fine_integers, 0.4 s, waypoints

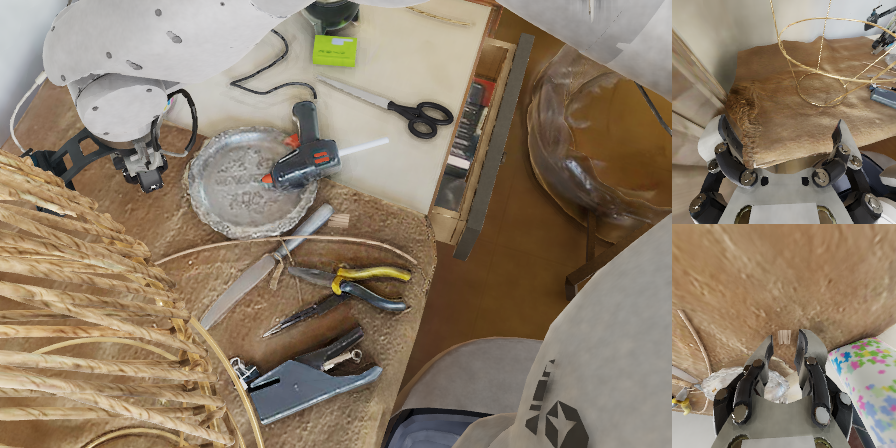R 561 -210 19, 16 0 -99, 70 -70 11, 29. L 252 341 150, 93 -26 -26, -26 -97 1, 126. Camera 216 64 766, 13 -35 -93, -95 -32 -1
56067,-21017,1875,28379,11812,2216,2862,25190,34067,14960,23445,-2989,17988,12620

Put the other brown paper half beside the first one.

55847,-20929,2898,28383,11830,2205,3164,25190,34067,14961,23445,-2989,17988,12620
